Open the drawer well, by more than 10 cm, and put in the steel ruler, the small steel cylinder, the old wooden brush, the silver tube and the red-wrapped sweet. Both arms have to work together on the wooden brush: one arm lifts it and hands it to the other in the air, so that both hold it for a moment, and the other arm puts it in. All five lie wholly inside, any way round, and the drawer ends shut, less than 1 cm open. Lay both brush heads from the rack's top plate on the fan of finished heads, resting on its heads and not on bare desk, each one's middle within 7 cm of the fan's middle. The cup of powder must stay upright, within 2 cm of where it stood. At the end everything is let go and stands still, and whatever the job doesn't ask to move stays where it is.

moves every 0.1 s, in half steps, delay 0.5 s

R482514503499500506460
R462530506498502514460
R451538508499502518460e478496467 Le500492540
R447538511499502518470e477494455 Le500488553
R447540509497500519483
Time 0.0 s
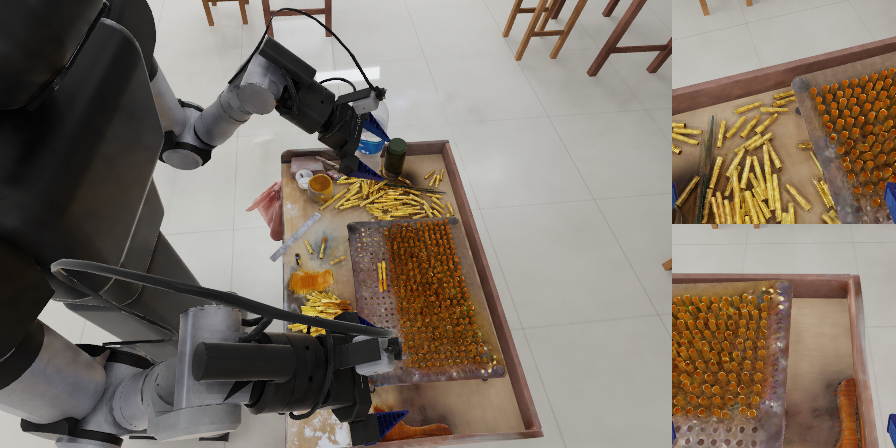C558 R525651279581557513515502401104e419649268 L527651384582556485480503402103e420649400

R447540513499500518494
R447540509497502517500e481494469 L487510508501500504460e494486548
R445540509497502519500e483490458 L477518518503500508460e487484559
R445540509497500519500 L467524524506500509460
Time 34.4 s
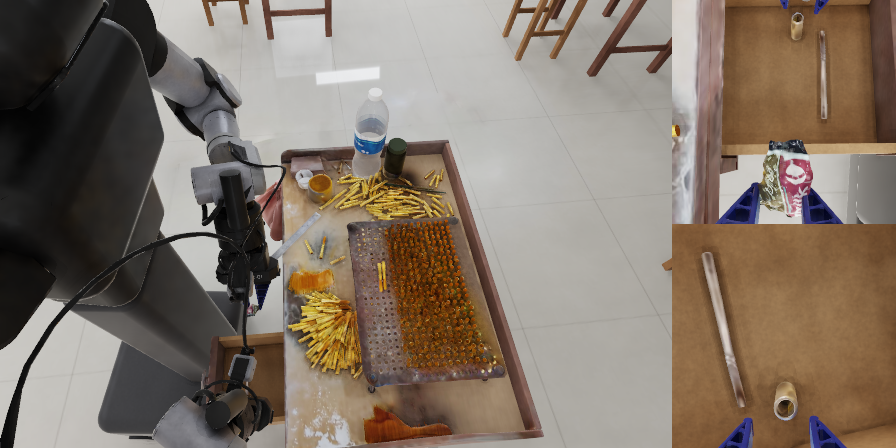C558 R457725279504593537599500488029e429609217 L457697317505583445400501493022e431643414

R526442472504524497500 L492548473
R522456474504520499500 L492540477
R524456474504520499500 L495542481
R527448469504526497500 L498548478
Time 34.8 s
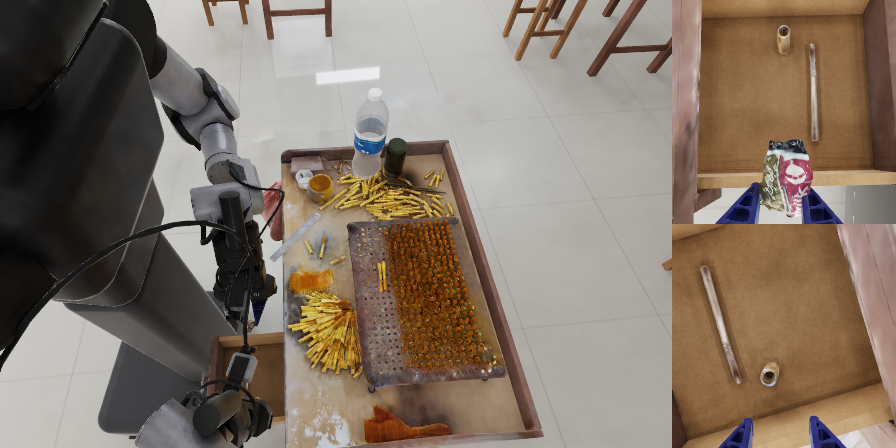C558 R460711276508593537598500481029e427599213 L455703311504583444400501495022e430645409

R526456472502520498500 L497542482
R519464479502516500500 L499546480
R523460478502518498500 L500554476
R516474485502512498500 L500540486
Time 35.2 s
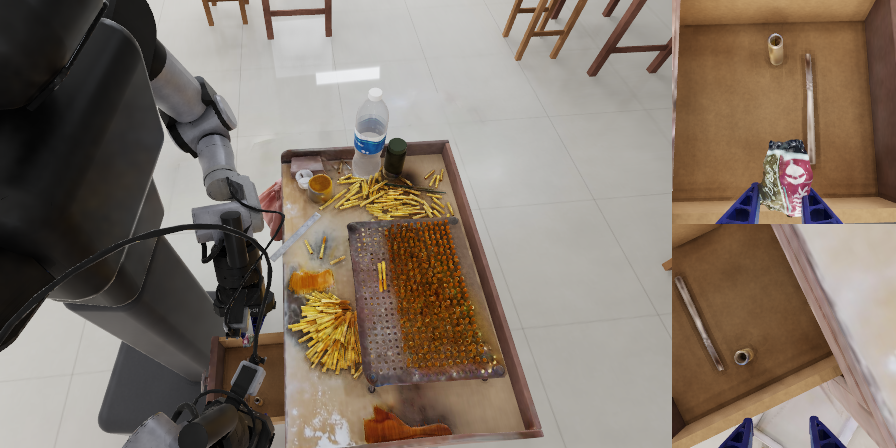C558 R464701271514592537594500465029e424588210 L454711306503582443400500495022e428647404

R504492497 L500534488
L501536484e519498481
L497536484e521496480
L499526492
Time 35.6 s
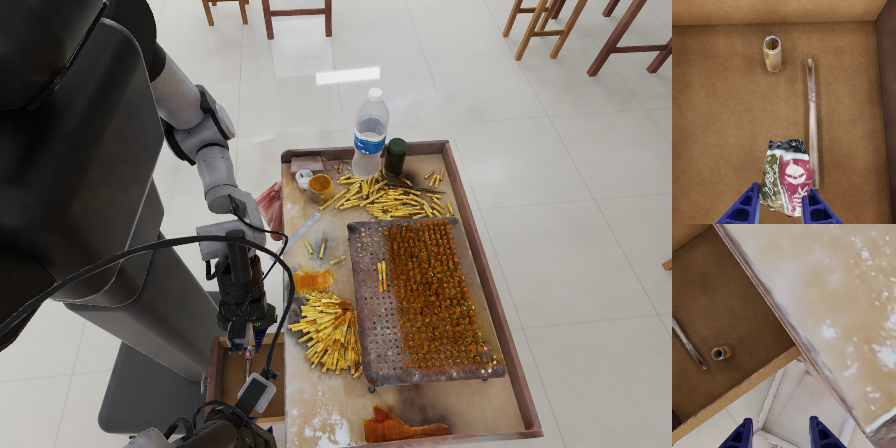C558 R469692265520591536587500451029e422579209 L454720301503582443400500495022e428648399

L498520490
L498520490
L499516492
L499514492e517496493
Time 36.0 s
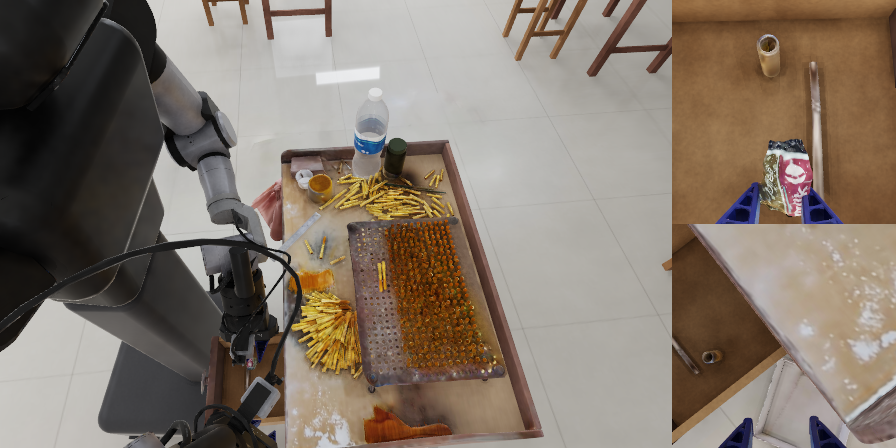C558 R471690264522591536585499448029e422576209 L454728298503582443400500495022e430648395

L501512494e519494493
L501512494
L499512494
L497510492
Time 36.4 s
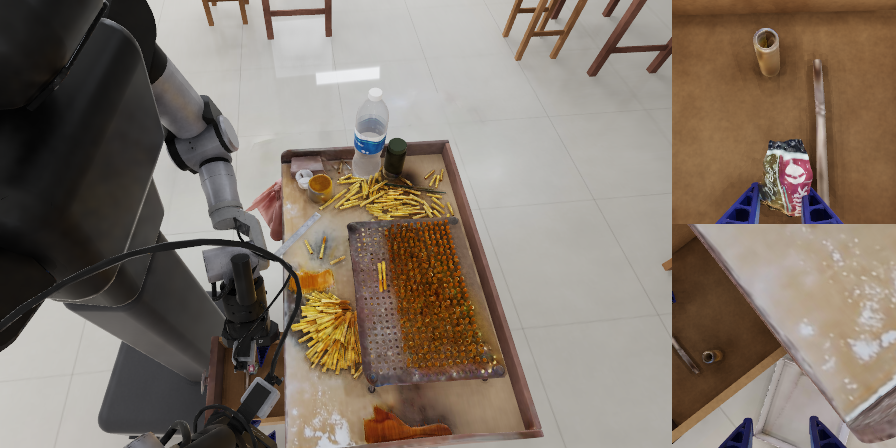C558 R471690264522591536585499448029e422576209 L454733297503582444400500495022e431648392

L499506496
Le510496500
L500500498498502500515e512496502
L500500502500504500515
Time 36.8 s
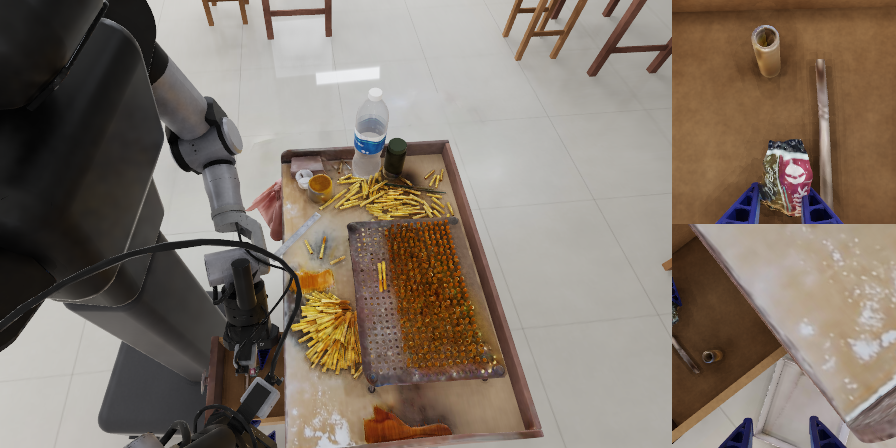C558 R471690264522591536585499448029e422576209 L454735296503582444400500495022e433648390

L500502502502502498512
hold
L496500499
hold
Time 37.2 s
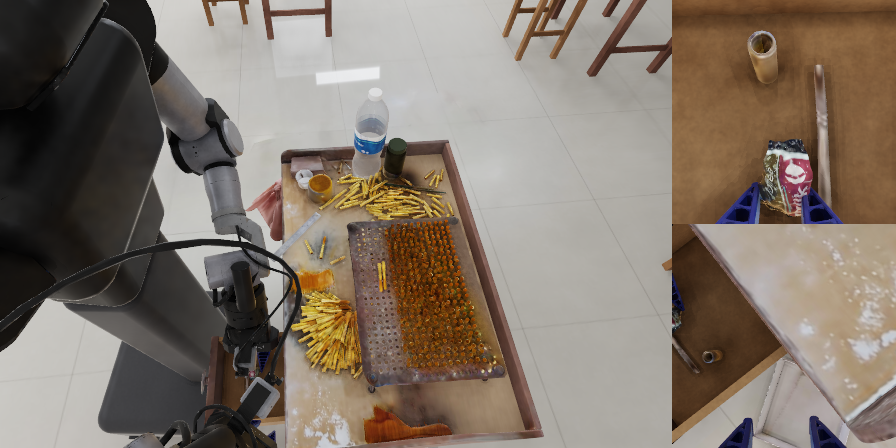C558 R471690264522591536585499448029e422576209 L454735295503582443400500495023e434648389

hold
hold
hold
L501478516
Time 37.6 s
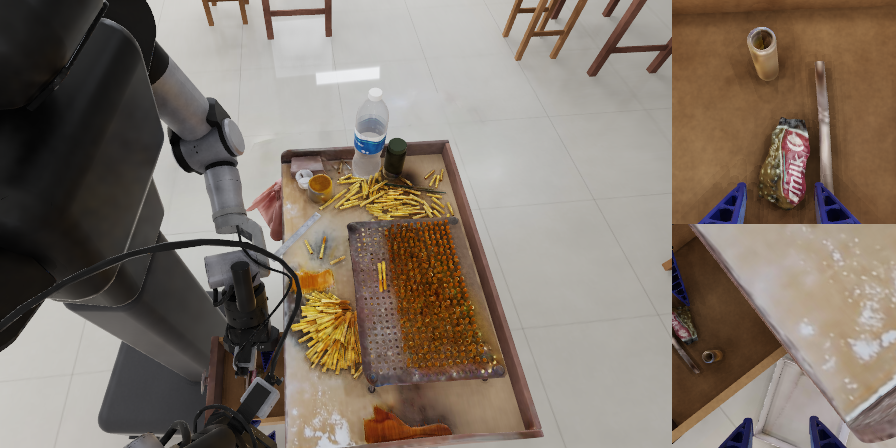C558 R471690264522591536585499448029e422576209 L454736295503582443400501496035e434647390

L499456531
R502498510 L498444537
R502498522 L498438535
R503496532 L500436536
R503496520 L500460522
R504496522502502498500 L500460522
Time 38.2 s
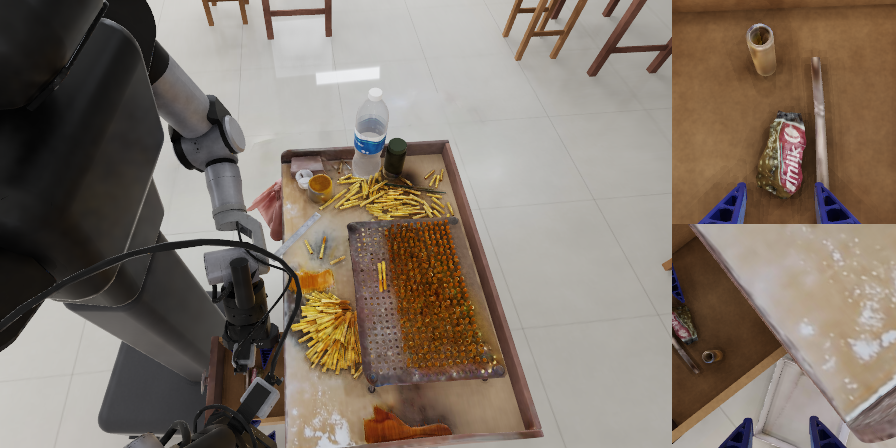C558 R471690264522591536585499448029e422576209 L454733298503583444400501496035e434647393

R504498528 L498450535
R500498536 L502438540
R502498524 L500458522
R504496528 L504460528
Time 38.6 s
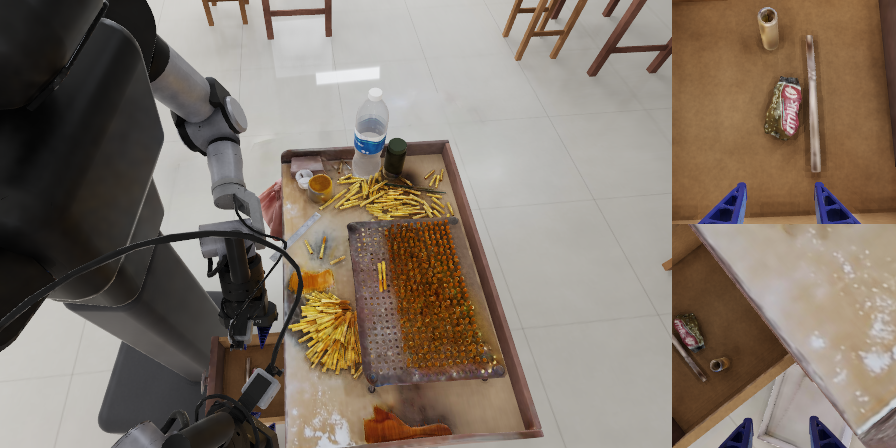C558 R470690268522591536585500448029e422578209 L454721305503582443400501496035e435645405

R505496534502502498500 L506452539502498502500
R504494536 L510454539
R502496540 L514454536502498498500
R504496548 L518456546506496497500
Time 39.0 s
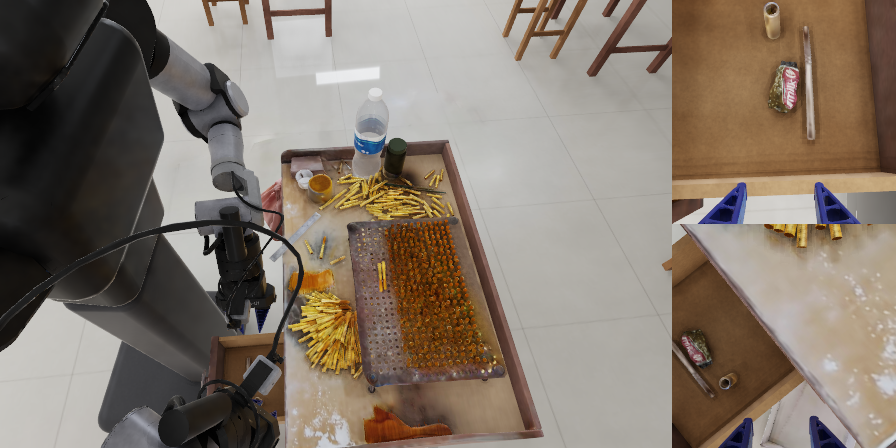C558 R471690273523591536585500447029e423582210 L454711312503582443400501496035e435642413

R505492556504502497500 L522454547506494499500
R505494554 L524456547506494499500
R504494552 L530460550508494497500
R506494552502500498500 L532462549510494496500
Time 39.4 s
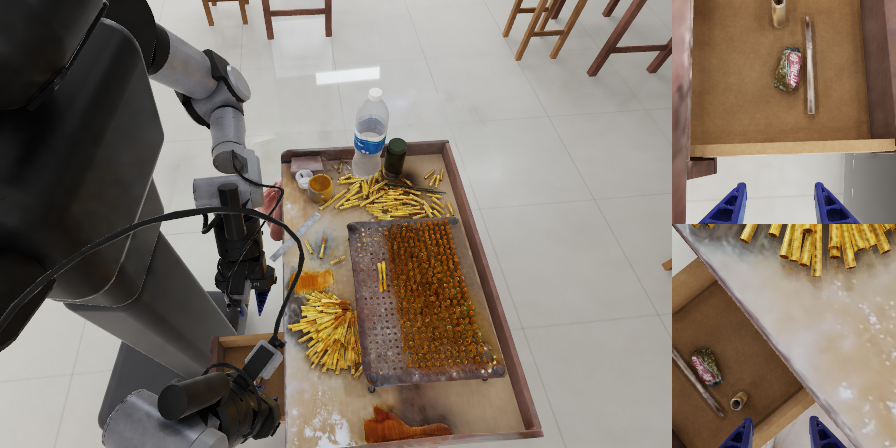C558 R471689278524590536584499446029e425586210 L454704319503583445400500495035e436639419

R507494554504502497500 L535464551510494496500
R505494554 L535464551510494496500
R502494552 L533466553510492498500
R504494552502502498500e517554530 L533466551510492498500
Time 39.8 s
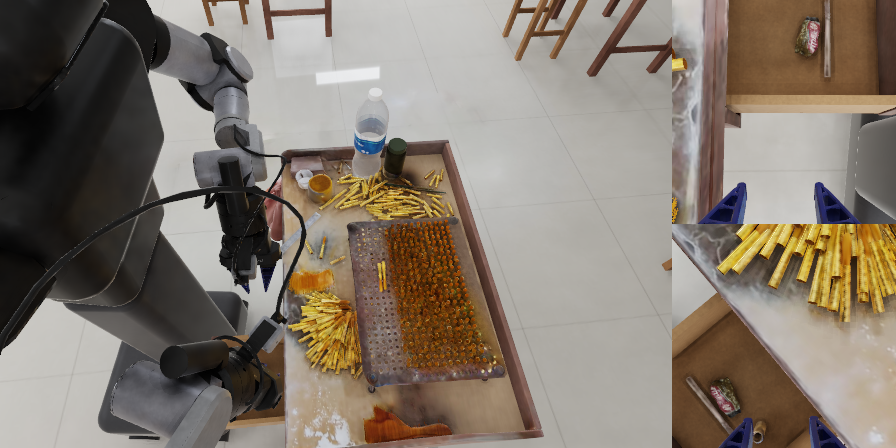C558 R471689288525590536583499445029e428595212 L458695330505586449400501491035e438634426

R504494552e515554532 L535466553510494496500
R502494552 L535466551510494496500
R504494552504502497500 L535470555510492496500e502472522
R504494552 L535474555510492496500e496472523
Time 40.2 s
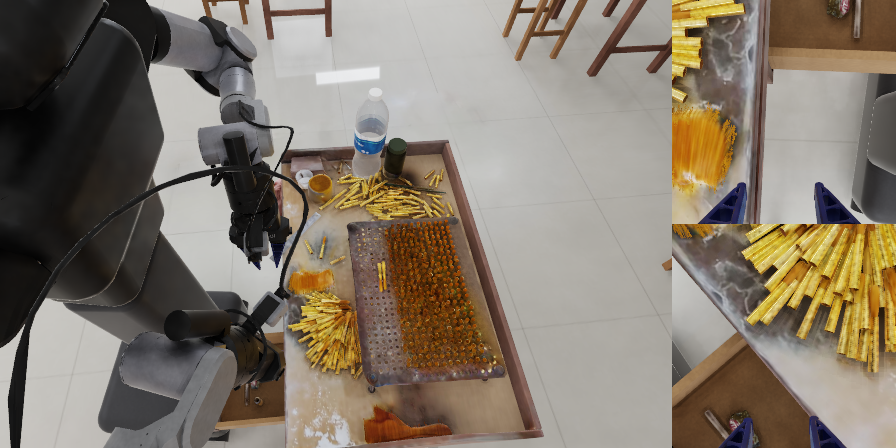C558 R472688300526589537583499444029e433606218 L465688342509590457401503486035e442626432

R504496550 L534480557508492497500
R506496550502502500500 L534484559508492497500
R506498548 L534488561508490497478
R506498548500502498500 L532494562506488497478
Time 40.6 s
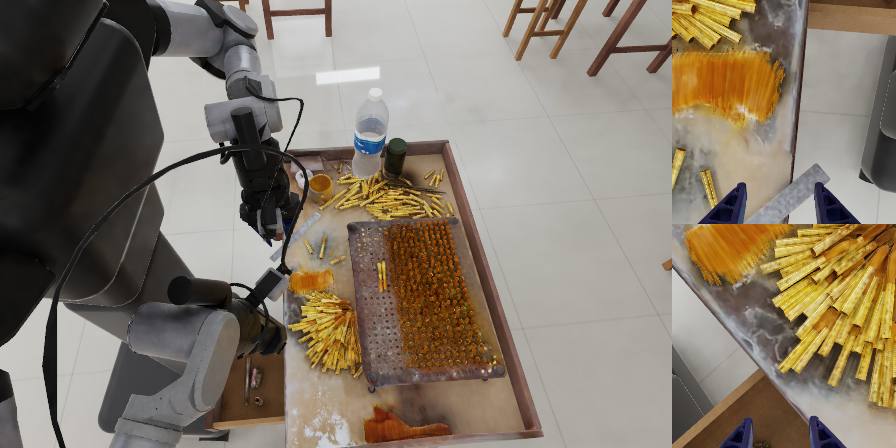C558 R473687309527588538582499443029e436615224 L471682352512592463402505482035e443620437

R506496550500504498500e515536552 L533500564506488497487
R504496550e510534551 L531504564506490497500
R504498550502502500500 L531510564503490495500
R506498548502502498500 L529514564501488496500
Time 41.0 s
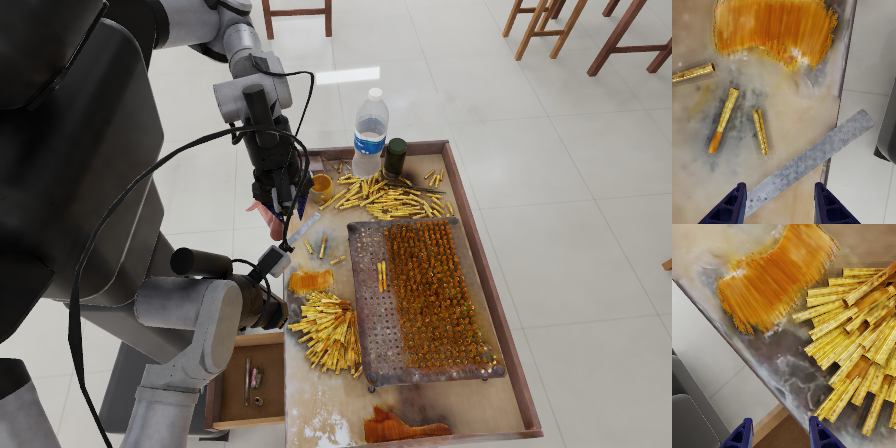C558 R473686321528588539581500442029e441624233 L478678365516594470403509476027e441612443

R506498548502502498500 L527518565502488498500
R506498550 L526520563502488498500e470488513
R506500550502504498500 L527522565501486496500e469492511
R504502548 L527522565501486496500
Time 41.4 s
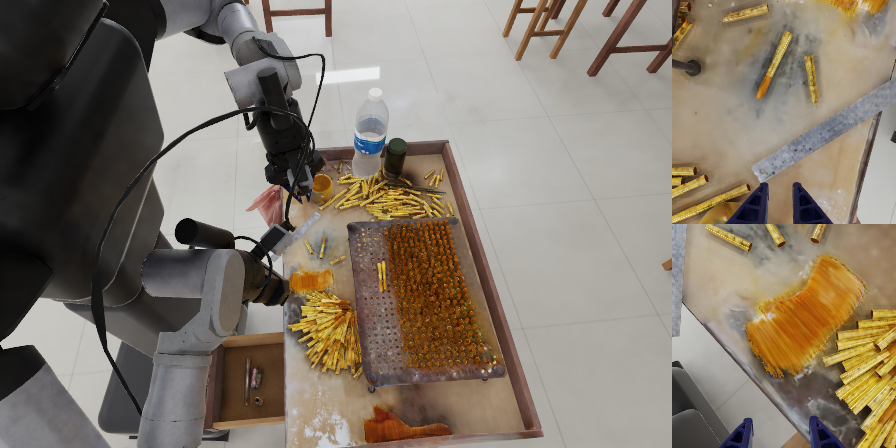C558 R473685330529587539581500441029e445630243 L484678376520594474405512470014e438606448

R501508546 L527522565503488495500
R506510548 L527522565501488496500
R506514548500504500500 L527522565502488498500
R503516546 L527522567502488498500
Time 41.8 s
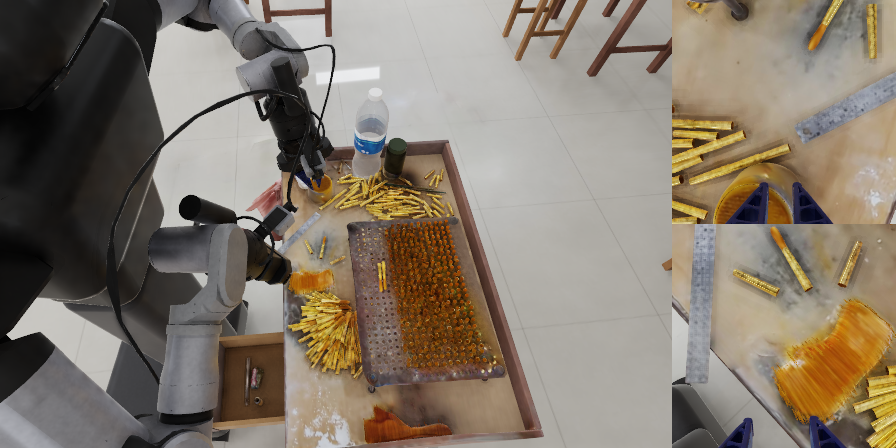C558 R474685342531586540580500439029e448634254 L490682390525594476409515461014e431601452

R503520544502502498500 L529522564501488496500
R505520542 L525522567503488495500
R502514524 L515512540502492498500
R502514522 L514510534502494500500
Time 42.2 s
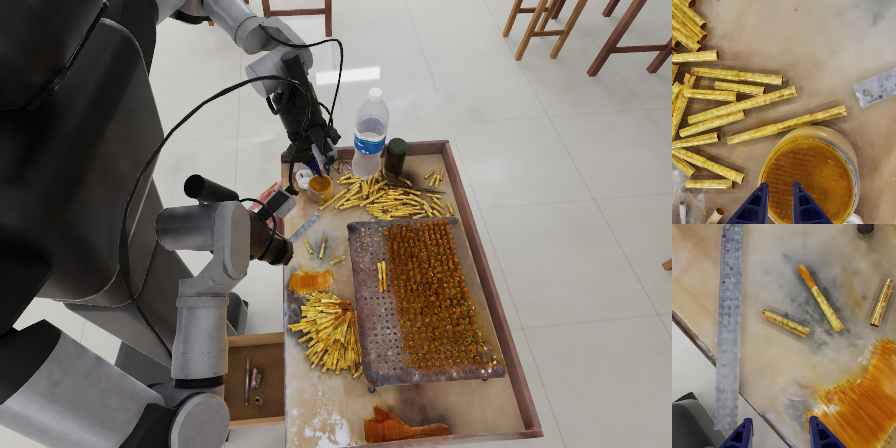C558 R474686351531586540579500439029e449636263 L495686401529593479412517455014e427599453

R504516524500504500500 L516512536500494498500
R502516522e511494520 L516512538500492498500
R502512514e516490510 L510510525
R504508512 L509506519502496498500
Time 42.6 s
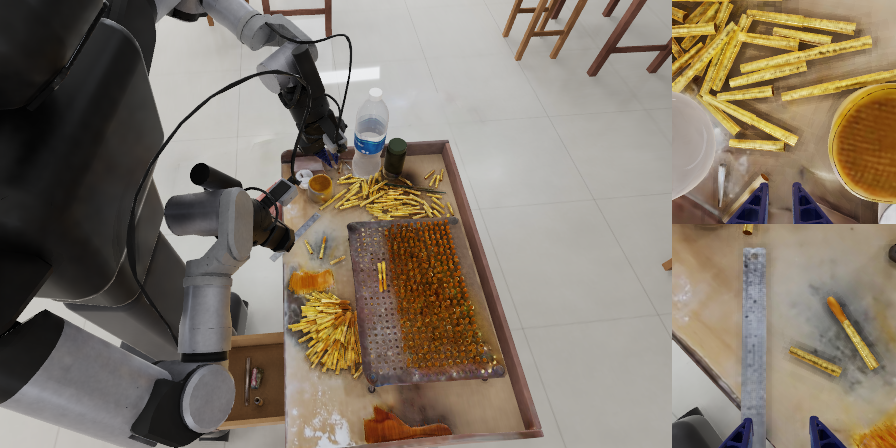C558 R475690360532585541579500438029e449638270 L500690413533593482416520449014e425599454

R502508512 L509506517
R502508510 L507506517500496498500
R503506508 L507506515
R503504508e513490504 L504506513
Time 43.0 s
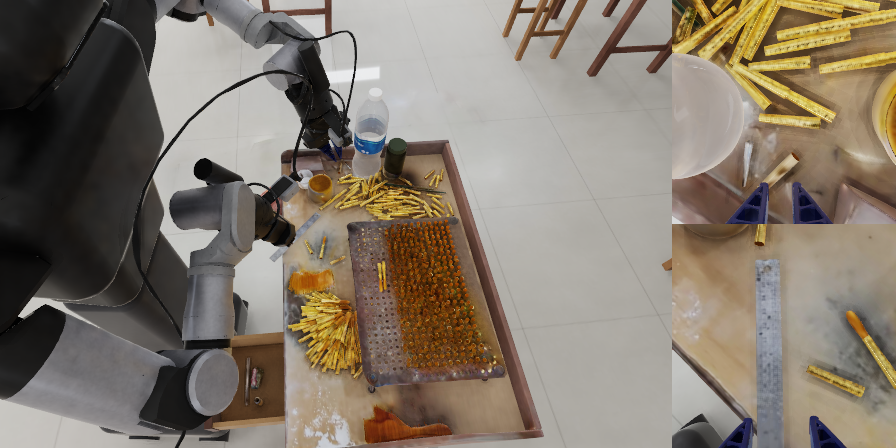C558 R475692364533585541577500437029e450638274 L502692419535592484419521446014e425599454

R503504506e517488503 L506504513500498500500
R503504506 L506504511
R503506504 L506504511500496500500
R503502504 L503502506
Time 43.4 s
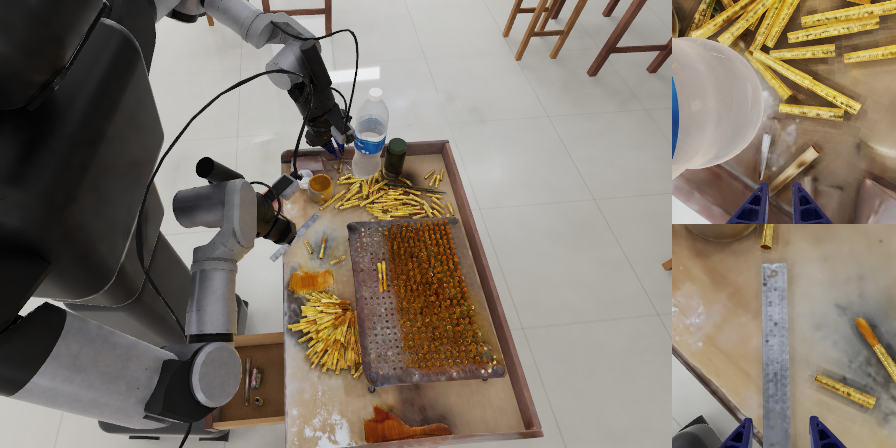C558 R475694366533585540578500437029e451637276 L504693422536592485420522444014e425599454

hold
hold
hold
R512518512 L510518498
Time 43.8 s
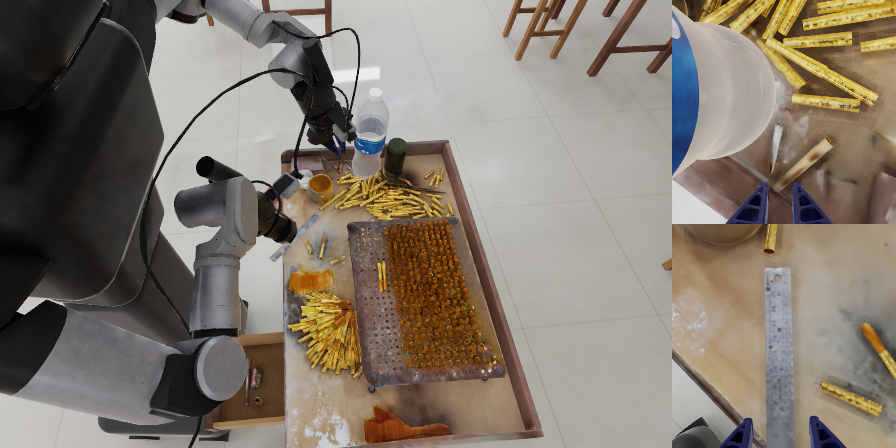C558 R475695367533585540578500437029e452636277 L505694425537592485421522443014e425600454

R520536525502502498500 L515538495
R524546524 L515544493
R520548521 L513538496
R511528508e510492513 L512526496
R504510499e517488503 L508518499
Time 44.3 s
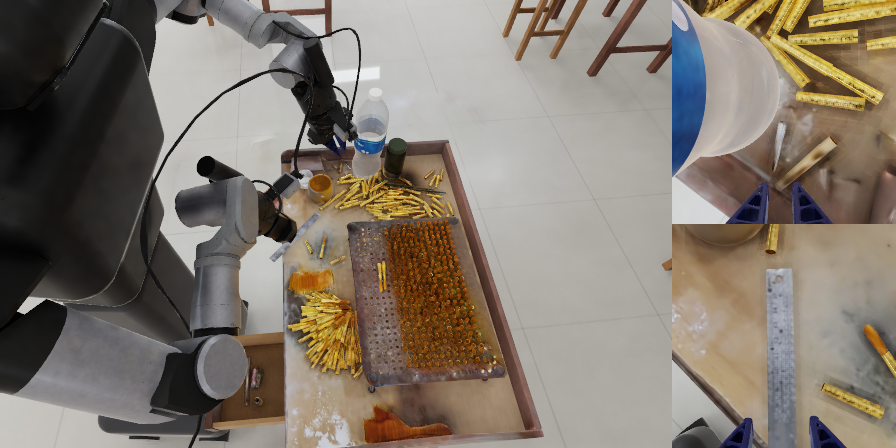C558 R476696369533585541578500437029e452636279 L506695425537592486422522442014e425602453

R502504500 L506510499
R502510498 L504506499
R502510498 L502504500
R502508498 L502504500
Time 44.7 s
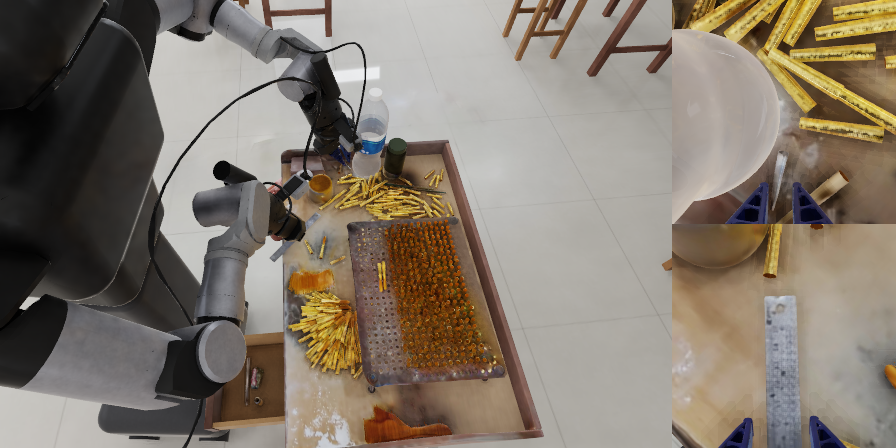C558 R479704373534585541577500436029e452636282 L508702424537592485422522442014e427608450

R500508500 L500506500500502498495
R500508500e512490502 L500508500500502498495
R500504500e514488502 L498506500500500500489
R501504496 L498506500500500502492
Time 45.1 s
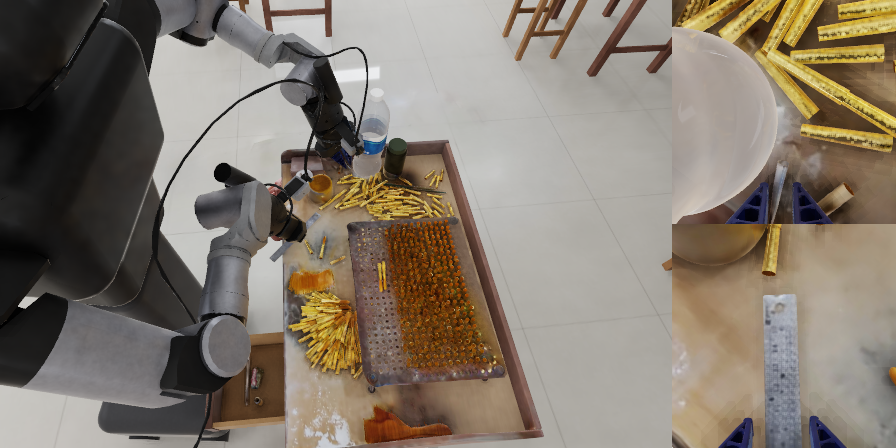C558 R479705373534585541577500436029e453635283 L509704424537592486422522442014e428609449

R501504496498500500480 L496506501
R501504496498500500480 L496506501
R499504496500500500488 L486482500
R499504496500500500493 L476458504
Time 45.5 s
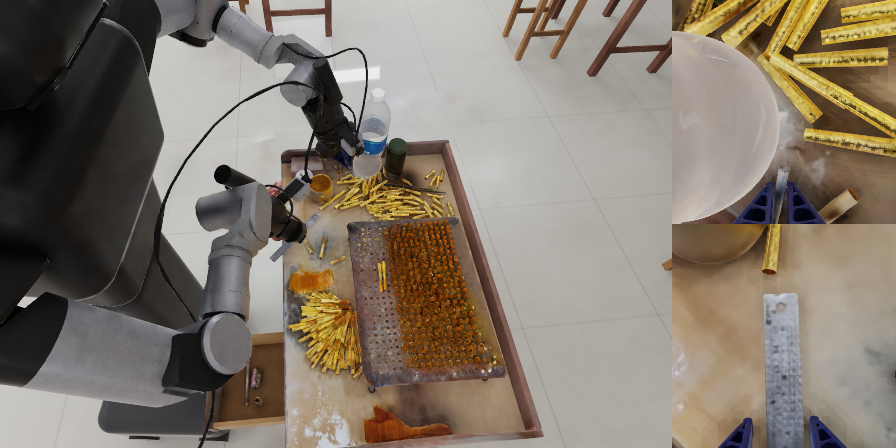C558 R479706374534584541577500436029e454634283 L510705424538591485422523442005e428610449

R494488491498500500493e515488493 L477438496
R490474485498500502493e520484487 L477434483
R490464489 L478436475
R499434492 L478438477
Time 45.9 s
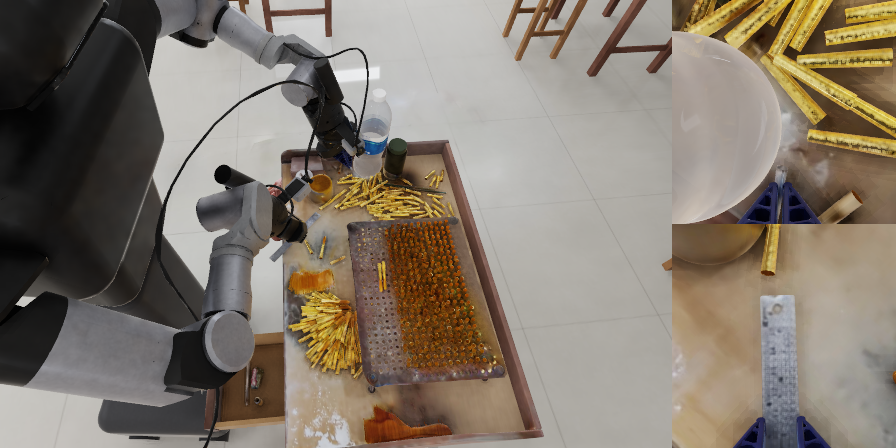C558 R480706374534584541577500437017e455634283 L509705424537592485422523442005e428609450

R507406491 L480440477
R510424500 L488466488e491482506
R505456505 L495490495e492502501
R502476502
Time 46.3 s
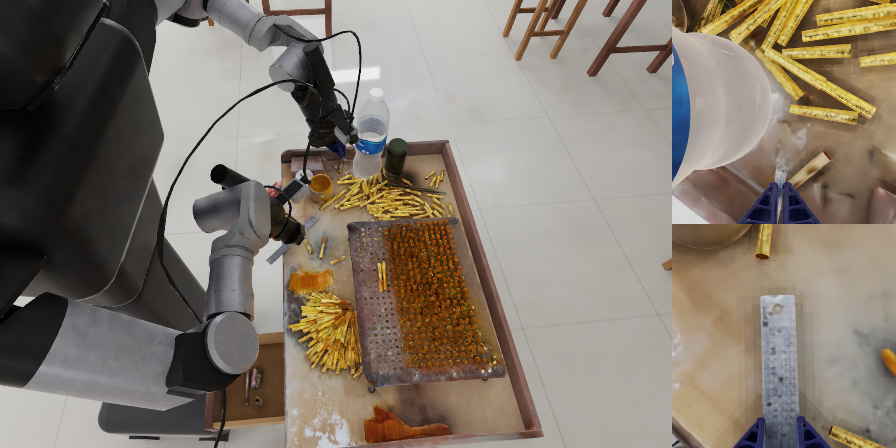C558 R478703370533586540577499436017e458631281 L504691422537592486422522442005e425599454

R505478503
R503482504
R502482502e514484500
R502482502e516480499
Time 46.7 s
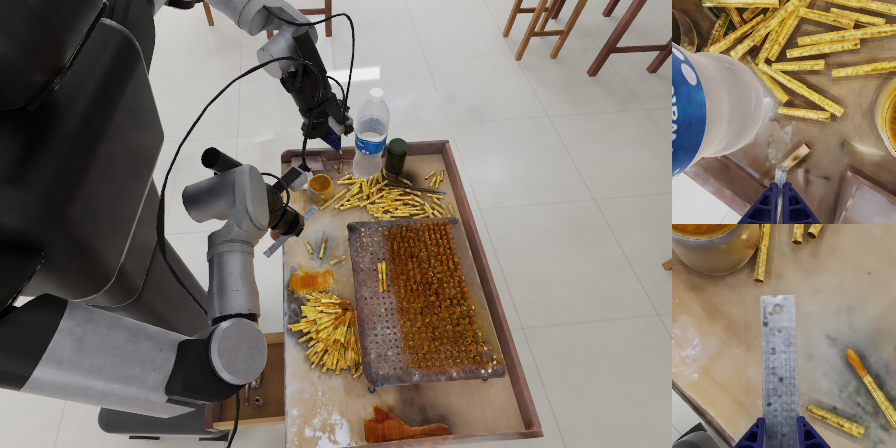C558 R479691369533585540577500436017e461628279 L502683419537592485422522442005e423593455

R505482503
R501488504
R501492504
R501494504
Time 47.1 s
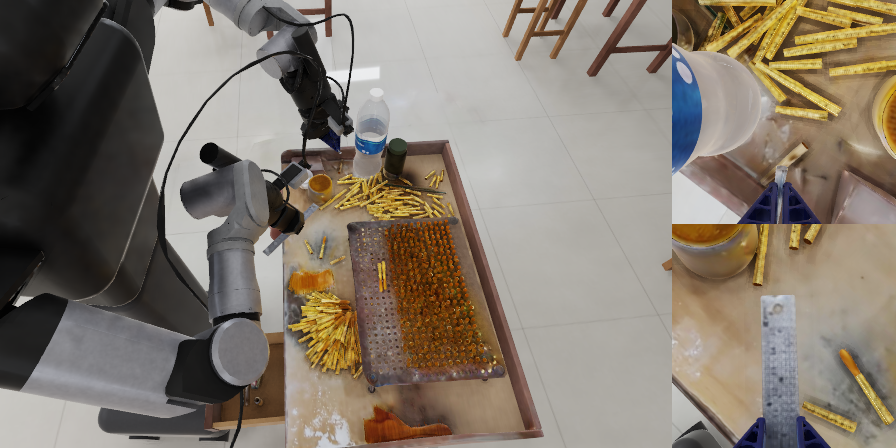C558 R479688368533586540577500436017e462627279 L502684419537592485422522442005e423593455

R501494504
R501494504
R501494504
R501496504
